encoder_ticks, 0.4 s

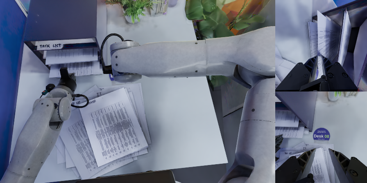R joints 4 -66 -19 -102 155 5 -66, 439 4 179, 37 5 -93, 2 -100 -4, 35. L joints 93 -55 -72 -107 -124 -20 39, 486 214 95, 78 -8 -63, 63 -2 78, 9. Camera 95 -14 853, 35 -4 -93, -10 -99 0
2089,1300,1833,884,3810,2101,1298,35,3109,1426,1233,831,639,1823,2490,9

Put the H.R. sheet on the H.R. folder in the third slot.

2090,1338,1812,831,3801,2081,1285,46,3028,1404,1256,895,638,1837,2531,0
